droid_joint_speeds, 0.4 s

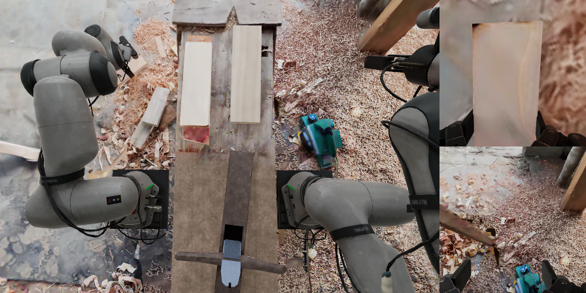R joints -2 -65 -9 -162 -6 127 -5, 350 -401 658, 50 -1 -87, -2 -100 0, 89. L joints 8 77 6 -81 -15 156 74, 614 506 10, -1 0 -100, -78 -63 1, 72. Camera 88 9 1175, 9 -1 -100, 0 -100 1

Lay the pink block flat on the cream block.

[0.00, 0.00, 0.00, 0.00, 0.00, 0.00, 0.00, 0.00, 0.00, -0.09, 0.00, -0.09, 0.00, 0.00, 0.01, 0.65]
